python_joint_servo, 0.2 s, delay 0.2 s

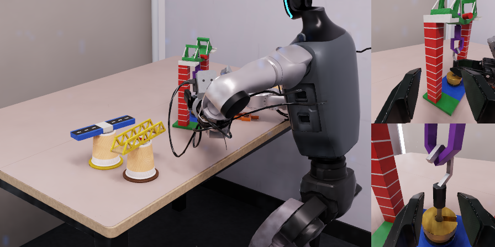R joints -17 -12 23 -1 14 1 2, 347 -23 71, 87 49 0, 49 -87 -1, 39. L joints -37 88 -81 -23 -52 -52 17, 266 104 135, 78 -62 7, -62 -78 -1, 48. Camera -489 1169 564, 55 -75 -37, -80 -60 1
right.servo_j([-0.299, -0.212, 0.395, -0.022, 0.252, 0.014, 0.029])
right.gripper.move(0.039)
left.servo_j([-0.640, 1.536, -1.417, -0.404, -0.905, -0.904, 0.303])
left.gripper.move(0.048)

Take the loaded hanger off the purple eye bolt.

right.servo_j([-0.329, -0.195, 0.401, 0.001, 0.239, 0.023, 0.022])
right.gripper.move(0.000)
